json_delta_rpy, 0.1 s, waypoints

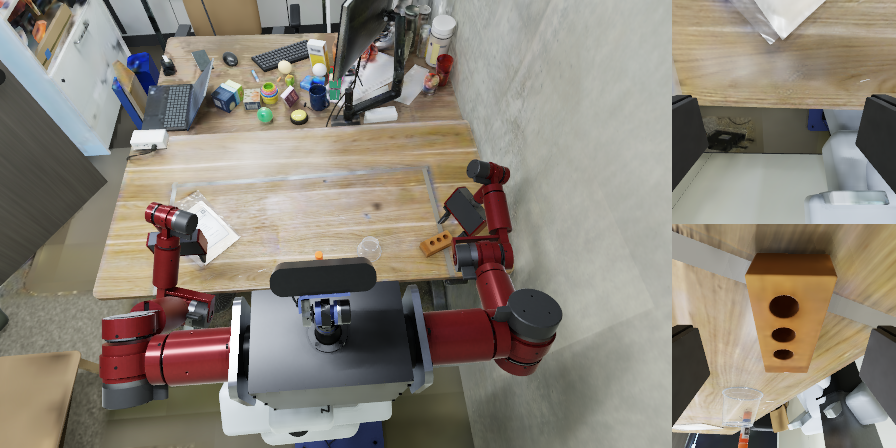R 458 -442 75, -17 40 -90, -92 -39 0, 78. L 377 434 165, -1 1 -100, 2 -100 -1, 78. Camera -184 -14 1309, 49 -2 -87, -7 -100 -2

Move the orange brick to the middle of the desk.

{"right": {"position": {"x": -2.4, "y": 3.7, "z": -15.0}, "rotation": {"roll": 0.2, "pitch": 0.5, "yaw": -0.1}}}
